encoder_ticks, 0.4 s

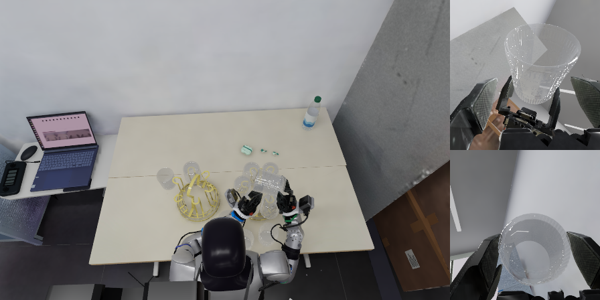R joints -7 -15 -32 -36 94 21 34, 228 -193 347, 43 31 85, 89 -32 -33, 70. L joints -42 5 -60 -18 -82 -27 -1, 230 -129 317, 41 -62 67, -73 22 65, 81. Camera -129 -6 1128, 55 -1 -83, -6 -100 -3
1973,1882,1684,1643,3117,2282,2434,70,1568,2106,1367,1843,1120,1743,2040,81

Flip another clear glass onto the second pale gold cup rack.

1921,1823,1709,1683,3084,2304,2425,55,1665,2321,1347,1714,1097,1764,1943,82
